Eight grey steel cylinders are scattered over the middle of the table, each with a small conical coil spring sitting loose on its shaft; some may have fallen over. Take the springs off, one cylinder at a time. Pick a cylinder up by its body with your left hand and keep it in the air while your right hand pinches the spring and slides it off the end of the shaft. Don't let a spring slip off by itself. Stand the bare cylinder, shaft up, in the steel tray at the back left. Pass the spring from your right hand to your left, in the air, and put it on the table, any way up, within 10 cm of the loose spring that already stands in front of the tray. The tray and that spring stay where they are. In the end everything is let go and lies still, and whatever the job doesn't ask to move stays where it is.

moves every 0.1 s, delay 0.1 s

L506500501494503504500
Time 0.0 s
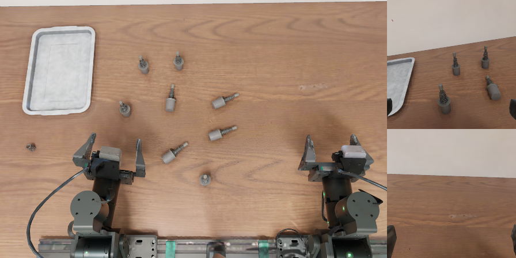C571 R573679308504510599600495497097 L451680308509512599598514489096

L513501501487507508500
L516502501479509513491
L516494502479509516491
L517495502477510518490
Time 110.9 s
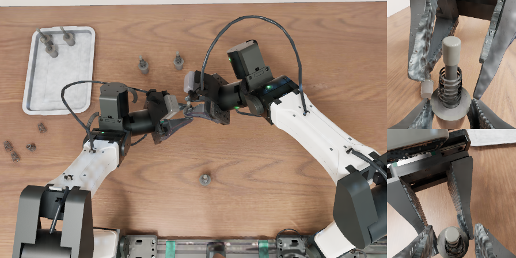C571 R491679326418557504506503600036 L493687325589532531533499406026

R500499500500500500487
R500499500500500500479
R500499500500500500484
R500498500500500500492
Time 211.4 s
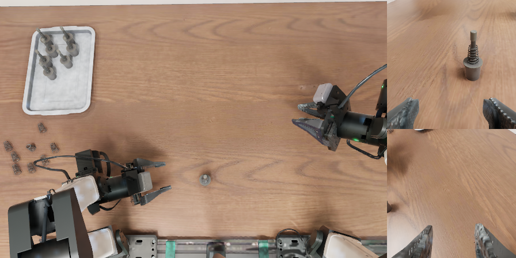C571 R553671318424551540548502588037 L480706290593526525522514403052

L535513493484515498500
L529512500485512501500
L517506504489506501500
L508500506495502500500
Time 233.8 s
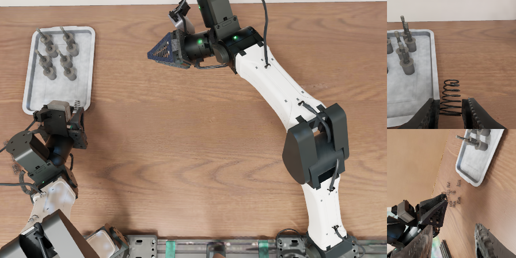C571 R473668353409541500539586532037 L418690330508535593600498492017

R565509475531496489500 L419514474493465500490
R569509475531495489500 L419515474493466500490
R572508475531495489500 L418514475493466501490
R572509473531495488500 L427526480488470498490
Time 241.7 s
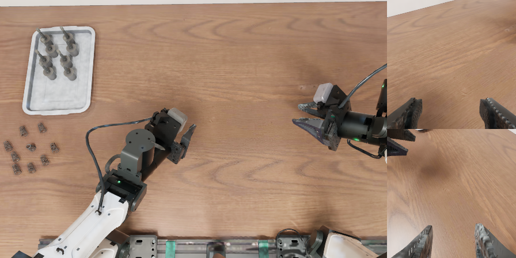C571 R553671318424551540548502588037 L490689321553541575582500442046

L500495501
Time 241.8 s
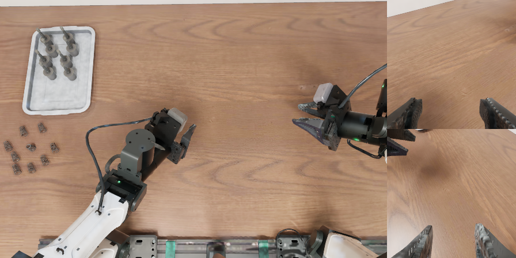C571 R553671318424551540548502588037 L490689321553541575582500442046

done
